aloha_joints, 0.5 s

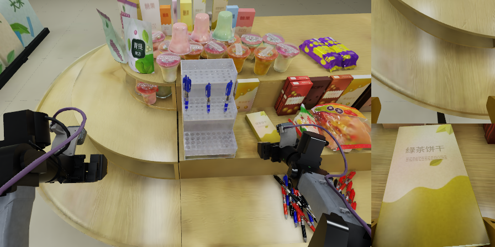R joints -23 88 53 2 -24 -15, 425 -333 162, 86 9 -50, 10 -99 1, 80. L joints 12 76 98 -83 7 12, 273 266 308, 49 -3 -87, -3 -100 1, 93. Camera 2 0 777, 66 -2 -75, -4 -100 -1
[0.211, 1.327, 1.714, -1.456, 0.124, 0.201, 1.00, -0.394, 1.530, 0.919, 0.028, -0.422, -0.270, 0.86]

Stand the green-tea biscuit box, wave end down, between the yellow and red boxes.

[0.211, 1.327, 1.714, -1.456, 0.124, 0.201, 1.00, -0.310, 1.188, 0.658, -0.007, -0.216, -0.134, 0.79]
